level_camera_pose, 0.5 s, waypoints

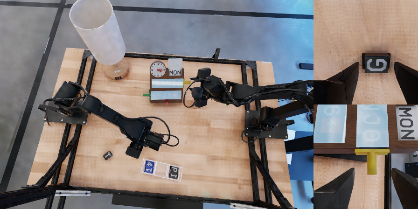R 173 781 385, -55 60 59, -2 -71 70, 45. L -75 878 132, 1 100 0, -36 0 -93, 44. Camera 905, 0 94 34, 100 0 0
R543695346445560559498429570045 L481720283501600500464500407044

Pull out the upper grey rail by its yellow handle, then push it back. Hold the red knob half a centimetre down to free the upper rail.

R543695346445560559498429570046 L481717283500600500464500407046
